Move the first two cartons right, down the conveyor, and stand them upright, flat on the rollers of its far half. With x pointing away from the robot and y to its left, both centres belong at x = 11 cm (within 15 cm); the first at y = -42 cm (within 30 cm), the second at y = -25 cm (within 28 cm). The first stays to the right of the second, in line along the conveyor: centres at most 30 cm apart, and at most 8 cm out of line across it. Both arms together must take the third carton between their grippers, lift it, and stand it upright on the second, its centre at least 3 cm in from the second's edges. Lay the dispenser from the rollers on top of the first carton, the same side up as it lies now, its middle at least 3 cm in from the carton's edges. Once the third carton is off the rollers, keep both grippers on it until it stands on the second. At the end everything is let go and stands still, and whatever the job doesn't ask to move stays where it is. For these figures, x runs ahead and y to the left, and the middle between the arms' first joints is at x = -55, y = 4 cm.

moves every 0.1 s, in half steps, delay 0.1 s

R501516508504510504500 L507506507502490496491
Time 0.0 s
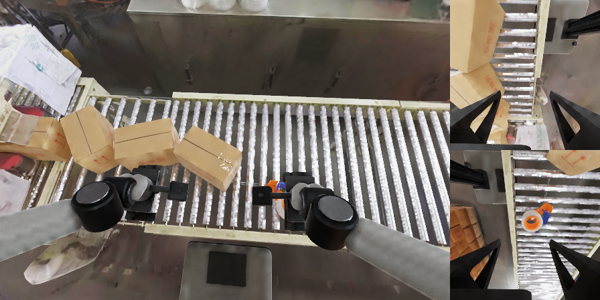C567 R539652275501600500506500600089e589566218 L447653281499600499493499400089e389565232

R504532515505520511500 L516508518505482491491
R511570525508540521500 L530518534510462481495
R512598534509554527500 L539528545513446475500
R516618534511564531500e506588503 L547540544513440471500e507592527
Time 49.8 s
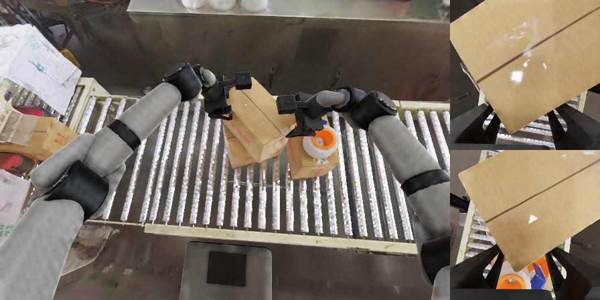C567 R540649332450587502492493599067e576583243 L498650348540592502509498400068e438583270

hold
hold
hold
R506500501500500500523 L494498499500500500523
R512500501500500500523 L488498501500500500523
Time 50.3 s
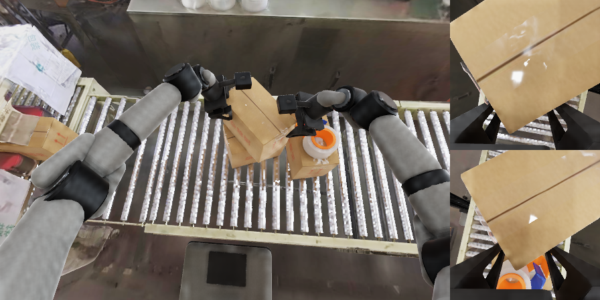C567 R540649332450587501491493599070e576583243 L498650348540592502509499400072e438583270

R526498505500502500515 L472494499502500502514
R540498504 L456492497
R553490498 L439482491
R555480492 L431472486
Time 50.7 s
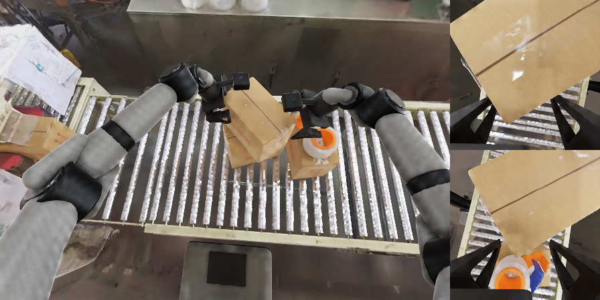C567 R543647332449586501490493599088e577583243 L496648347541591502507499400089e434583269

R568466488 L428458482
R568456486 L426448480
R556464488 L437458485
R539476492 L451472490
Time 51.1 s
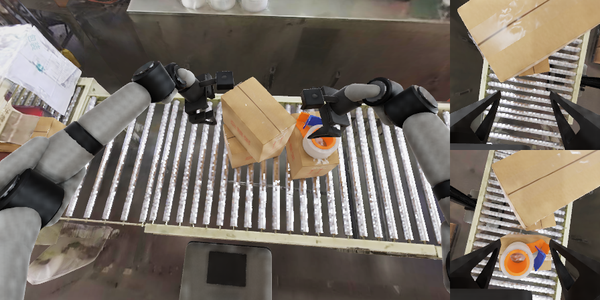C567 R553640329449586501491494599088e580579239 L486641342541591502507499400089e423579265

R521492496 L470488495
R512500497 L486494496
R508502501 L488496499
R508504501 L488496499
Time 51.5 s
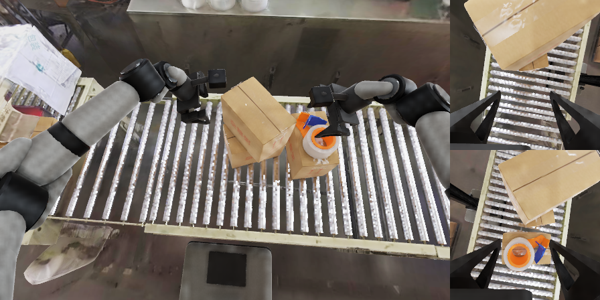C567 R555637329449586501491493599088e581577238 L483639341541591503508500400089e419577264

R510504501 L488496499
R510504501 L492498501
R508504501 L496498500
R506504501
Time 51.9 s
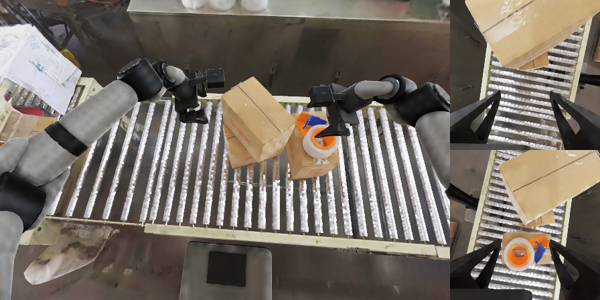C567 R555637329449586501491493599088e581577238 L481638341540592503509500400089e419576264

R506502501
R504502500
hold
hold
hold
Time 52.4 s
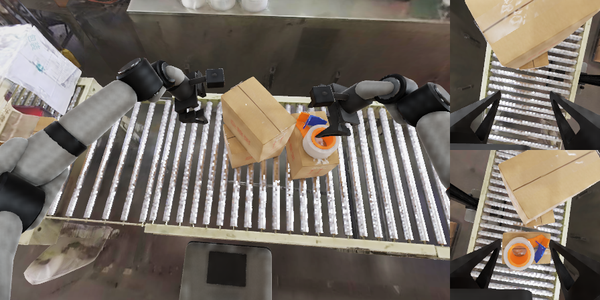C567 R556637329449586501491493599088e581577238 L481638341540592503509500400089e419576263

hold
hold
hold
hold
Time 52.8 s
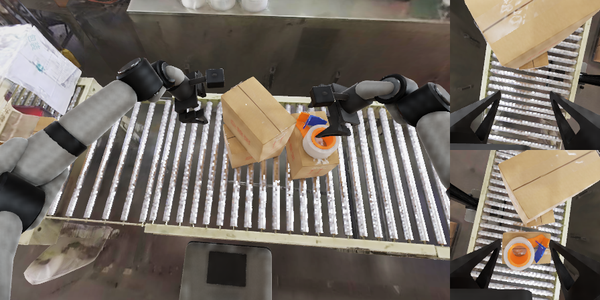C567 R556637329449586501491493599088e581577238 L481638341540592503509500400089e419576263

hold
hold
hold
hold
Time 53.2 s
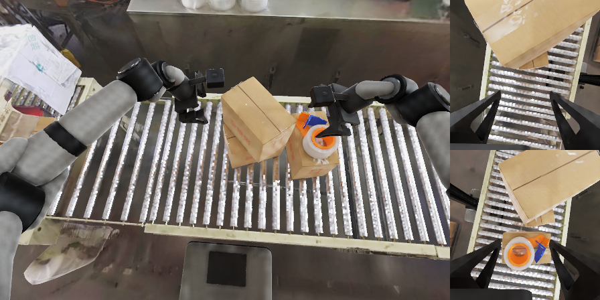C567 R556637329449586501491493599088e581577238 L481638341540592503509500400089e419576263

done
